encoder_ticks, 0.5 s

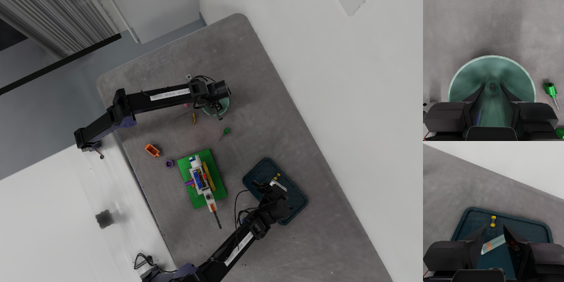R joints 5 131 101 -11 -14 -16, 610 -209 61, 67 26 -69, 43 -90 7, 35. L joints -11 145 132 -60 -1 -11, 547 210 23, 26 0 -97, -1 -100 0, 27. Camera 413 -17 936, 5 10 -99, 88 -47 0
2104,3544,3195,1919,1887,1867,35,1922,3695,3547,1364,2033,1925,27

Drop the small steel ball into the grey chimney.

2104,3544,3195,1919,1887,1867,35,1923,3698,3540,1374,2032,1920,0
